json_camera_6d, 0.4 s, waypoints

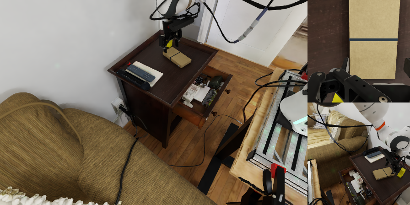R 104 -313 882, 14 68 72, -80 51 -33, 88. Camera 587, -4 -57 -82
{"arm": {"position": [0.104, -0.313, 0.882], "rotation": [0.588, 0.523, -0.617, -0.796, 0.511, -0.326], "gripper": 0.088}}

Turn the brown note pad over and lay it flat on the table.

{"arm": {"position": [0.104, -0.300, 0.912], "rotation": [0.604, 0.522, -0.602, -0.785, 0.521, -0.335], "gripper": 0.088}}
